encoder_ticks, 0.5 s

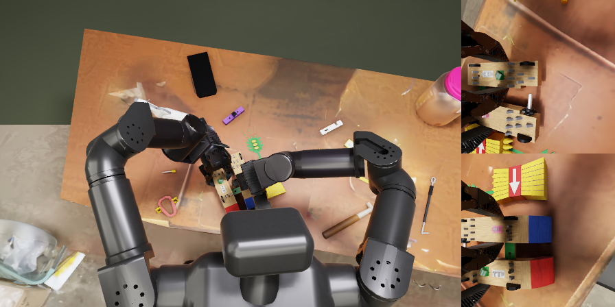R joints -76 -27 108 -105 48 -17 64, 352 -5 45, 24 8 -97, -34 94 0, 46. L joints -105 19 -144 -94 -162 10 40, 352 81 47, -23 -11 -97, 40 -92 0, 46. Camera 13 58 1315, 32 -1 -95, -1 -100 1
1181,1742,3275,849,2591,1853,2781,46,858,2262,411,980,207,2165,2505,46

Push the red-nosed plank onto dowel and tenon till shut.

1181,1742,3275,848,2591,1853,2781,0,847,2278,408,955,225,2140,2501,0
